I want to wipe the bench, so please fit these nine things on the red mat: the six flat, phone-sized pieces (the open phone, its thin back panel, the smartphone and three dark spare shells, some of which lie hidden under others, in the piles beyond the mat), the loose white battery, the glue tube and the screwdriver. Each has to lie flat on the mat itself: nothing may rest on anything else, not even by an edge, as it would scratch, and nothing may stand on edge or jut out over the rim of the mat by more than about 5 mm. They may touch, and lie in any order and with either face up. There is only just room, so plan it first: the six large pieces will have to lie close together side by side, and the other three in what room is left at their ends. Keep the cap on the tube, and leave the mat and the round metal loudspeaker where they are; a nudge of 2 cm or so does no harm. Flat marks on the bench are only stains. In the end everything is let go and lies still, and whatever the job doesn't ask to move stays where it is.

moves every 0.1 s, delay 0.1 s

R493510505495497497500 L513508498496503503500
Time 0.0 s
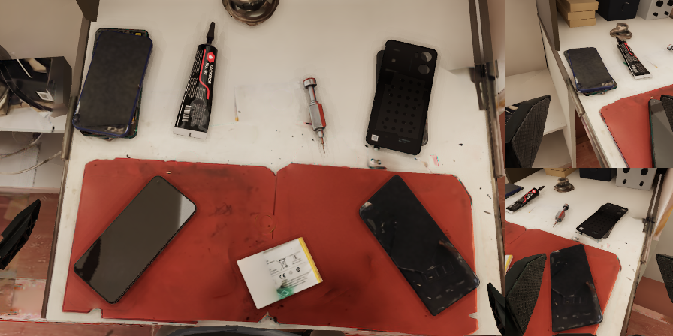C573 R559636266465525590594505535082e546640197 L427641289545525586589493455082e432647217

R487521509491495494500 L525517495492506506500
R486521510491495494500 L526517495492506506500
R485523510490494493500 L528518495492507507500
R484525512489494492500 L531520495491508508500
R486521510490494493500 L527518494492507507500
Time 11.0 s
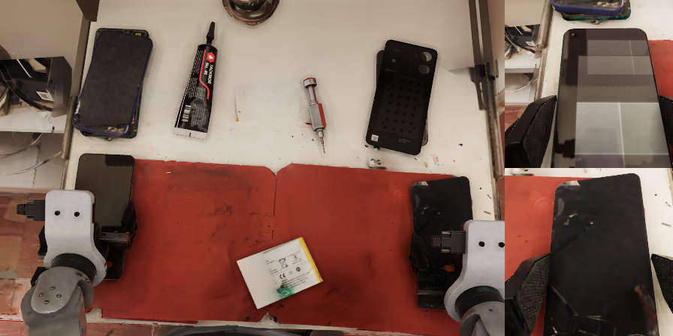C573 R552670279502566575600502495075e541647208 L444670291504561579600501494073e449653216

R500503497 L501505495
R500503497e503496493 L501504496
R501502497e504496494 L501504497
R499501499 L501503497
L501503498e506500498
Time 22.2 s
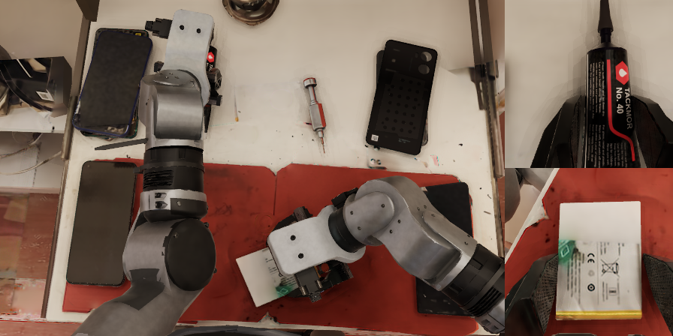C573 R500671268438574474463502593062e559629248 L475672338515577561598498478034e472629267

R501502499499500499493 L500500500500500500486
R501502499 L500500500500500500493
R501502499 L500500500500500500493
R501499499 L500498500500500500493
R501496499 L500497500
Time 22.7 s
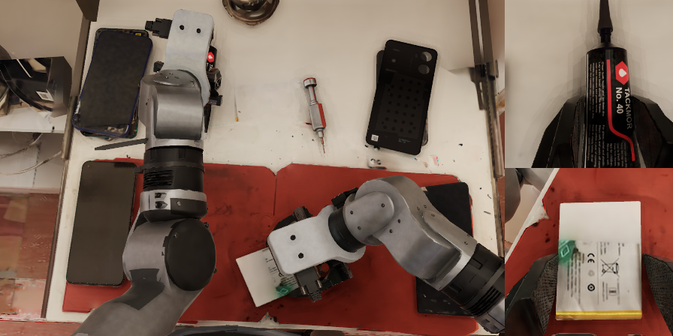C573 R500671268438574474463502593062e560629248 L475672338515577561598498478034e472629267

R501493499500502500490 L500494500500501501490
R501490500500503500490 L500490500501502501490
R500485500500505500490 L500484501501505501490
R498480501501505501490 L499480502502506501490
R498484501501504502490 L499487501500505501490
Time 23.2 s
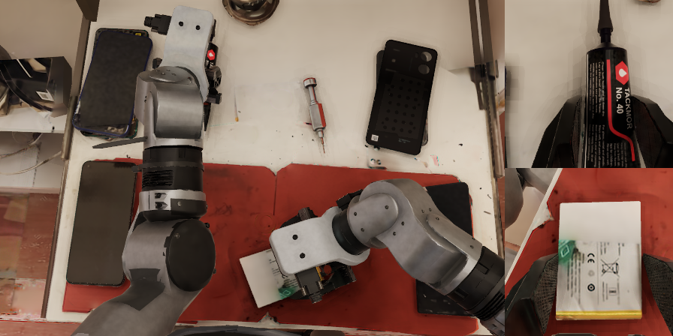C573 R501669267439575476468505595062e560628247 L476669338518578560597497475034e472628267

R498489502 L499490502
R497494501 L499495502
R498495501 L500497501
R498495501 L500497502
R498496501 L500497502
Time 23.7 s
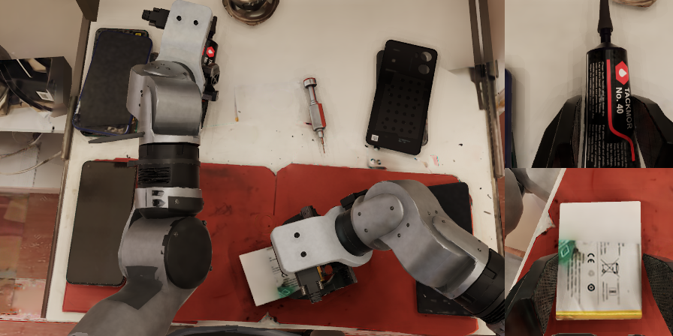C573 R501667267438575478471505596062e561627247 L476667338520578560596497472034e471628268

R499497501 L500497502
R499497501 L499498501
R499498501
hold
hold
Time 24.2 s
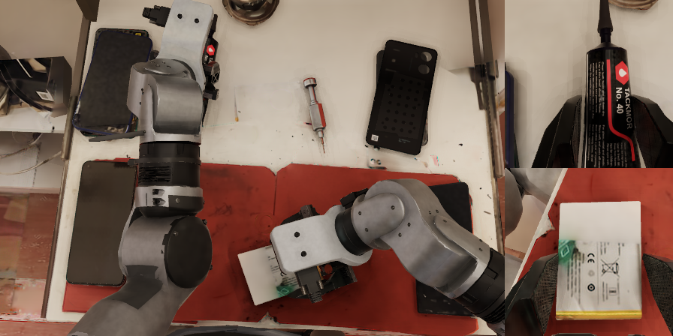C573 R501666267437574478471503596062e562627247 L476667338519578560596498472034e471629267

hold
R502500499500503499490 L501499488501507500490
R504500498500505499490 L502500475501515500490
R506500496500508500490 L502498466501520501490
R506500495500508500490 L506494465501522501490
R506500495500508500490 L506493465501522501490
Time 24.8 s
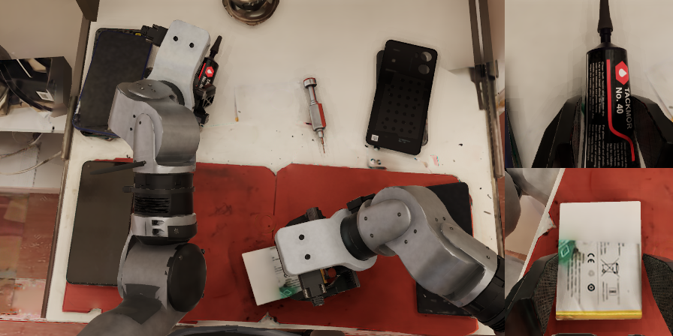C573 R502666267436575482476503597062e563627245 L475668330529578556590498456034e469636263

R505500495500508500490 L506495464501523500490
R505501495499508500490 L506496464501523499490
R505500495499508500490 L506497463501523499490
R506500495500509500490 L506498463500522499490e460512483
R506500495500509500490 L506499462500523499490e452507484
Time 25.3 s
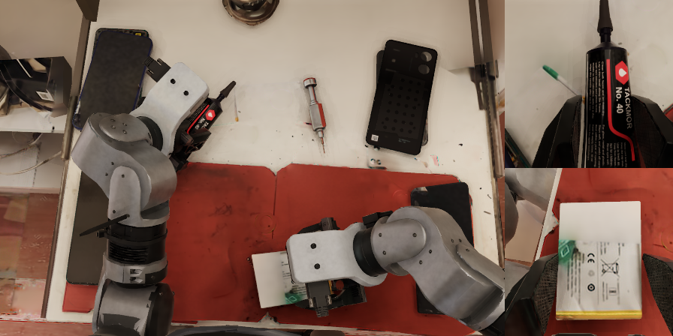C573 R504666265435575490488503599062e566626240 L475666315545577545571500429029e459645255

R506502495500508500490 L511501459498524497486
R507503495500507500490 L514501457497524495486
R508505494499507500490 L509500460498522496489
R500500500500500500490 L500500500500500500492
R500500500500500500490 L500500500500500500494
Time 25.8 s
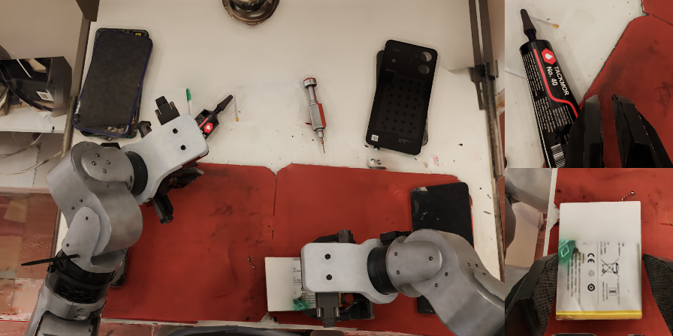C573 R507666263434575498499503600062e568625234 L477665300556578528543502410006e442646250

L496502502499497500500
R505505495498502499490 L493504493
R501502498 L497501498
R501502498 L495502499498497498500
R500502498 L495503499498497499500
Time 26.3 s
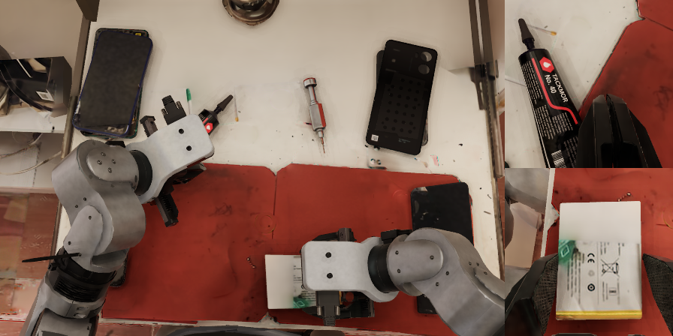C573 R507666264434575498499502600062e568625234 L478665301555578529542504409000e442646250

R500502497 L495503499498497499500
R500502497 L496502500498497499500
R500501498 L497501500
L498501500
hold
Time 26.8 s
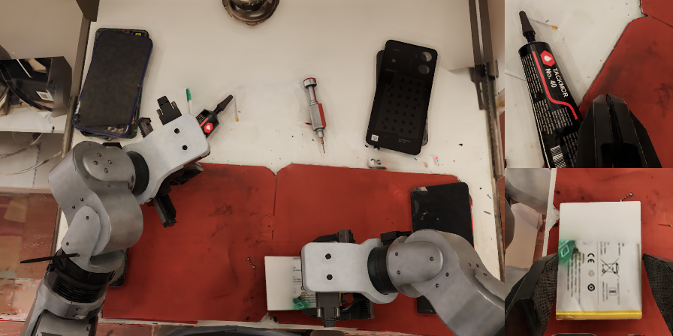C573 R507666263434575498499502600062e568625234 L477666300555578529544502410000e442646250

hold
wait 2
L499497504500497500540
L498494509499494500540
L497493514499490501540
L496496517498488502534e498488516
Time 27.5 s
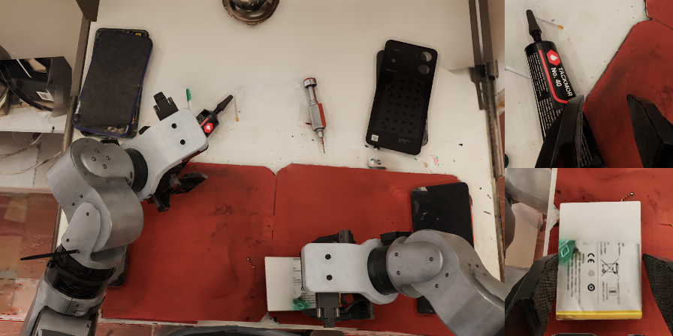C573 R507666263434575498500503600062e568625234 L476665302554578530549500413037e442645251

L495498518498487502522e498488516
L496500517497487501509
L497501517497487501500
L496500518497486501500
L497504516498489502500
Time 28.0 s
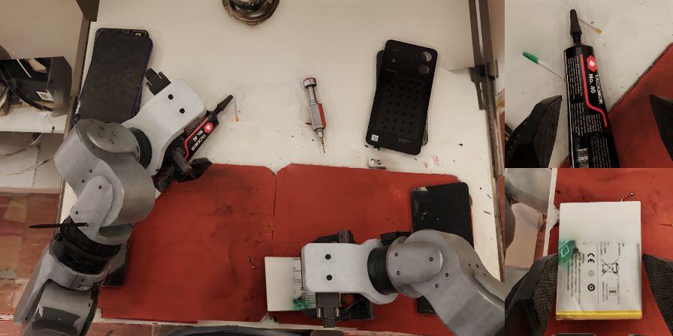C573 R507666263434575498500503600062e568625234 L474664310545581537566498425065e444641257

L497508514499491502500
L499511510500495501500
L500509508
L501506505
L502506503
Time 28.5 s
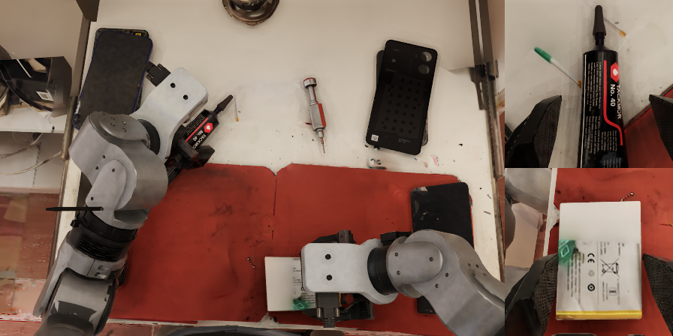C573 R507666263434575498500503600062e568625234 L474668313541582539572497430065e448642259

L502505503
L503506503
L503505503
L503505502
L503504502
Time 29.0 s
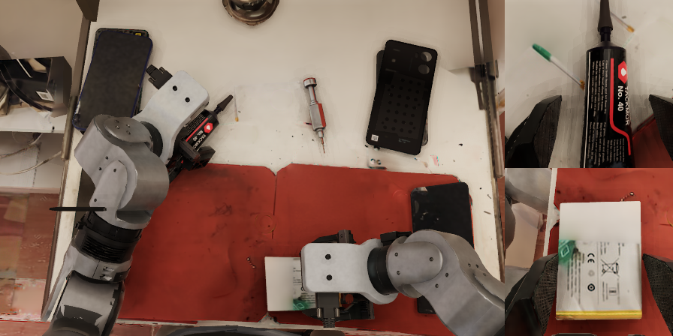C573 R507666263434575498500503600062e568625234 L474672314540583539572498431065e449643257

L503503502
L503501502
L503499501
L503499500
L503499500
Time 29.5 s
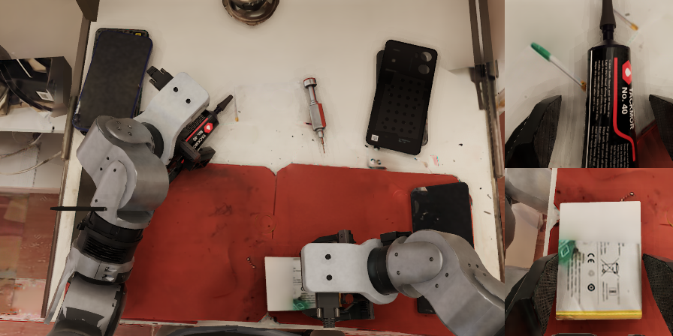C573 R507666263434575498500503600062e568625234 L474673314541582540572498431065e450643257

L503499500
L503499500
L502499500
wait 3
L500499501500500500492
L500500501500500500492
L500500501500500500483
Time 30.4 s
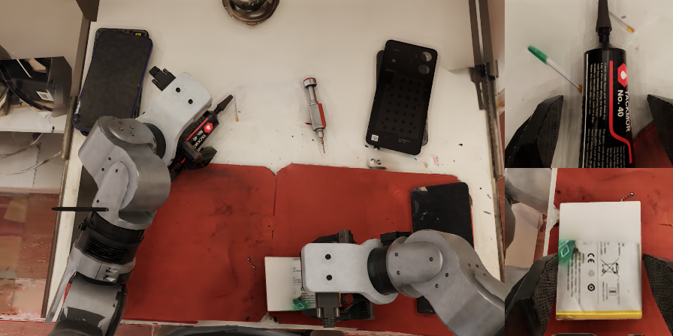C573 R507666263434575498500503600062e568625234 L475673314541582540572498430058e450643257

L500500501500500500483
L500499501500500500483
L500499500500500500483
L500499500500500500483
L500499500500500500483
